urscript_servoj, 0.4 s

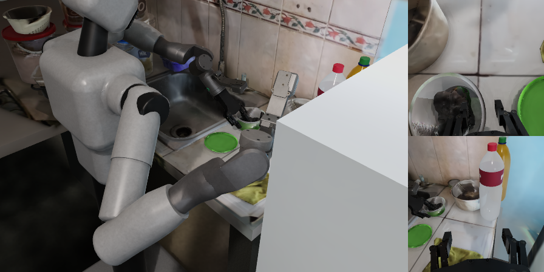R joints -49 30 91 -123 50 46 68, 252 -442 467, 90 35 -27, 36 -93 -2, 72. L joints -88 20 105 -86 -68 31 -12, 474 -118 204, 25 -61 -75, -97 -14 -21, 39. Camera -392 -858 949, 55 60 -58, 74 -67 0
servoj([-0.8561, 0.5171, 1.5882, -2.1399, 0.8748, 0.7958, 1.1892]) # right
rq_move(0) # right
servoj([-1.5422, 0.3437, 1.8296, -1.5090, -1.1806, 0.5464, -0.2158]) # left
rq_move(117) # left

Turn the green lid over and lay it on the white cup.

servoj([-1.6331, 0.3220, 1.7898, -1.5238, -1.2460, 0.6627, -0.2868]) # left
rq_move(114) # left
